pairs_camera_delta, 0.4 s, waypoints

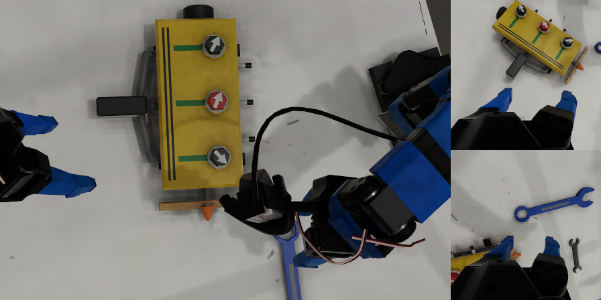R 77 80 637, -28 17 94, -6 98 -20, 39. L -146 -5 564, 38 -20 90, 60 79 -7, 53. Camera 717, 12 -3 -99

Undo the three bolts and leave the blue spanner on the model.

R: position x=+1 y=+47 z=+26 rotation rx=+10.0 ry=+3.2 rz=-22.2 grip=-1 | L: position x=+20 y=-31 z=+46 rotation rx=+4.5 ry=-13.2 rz=+21.7 grip=-1
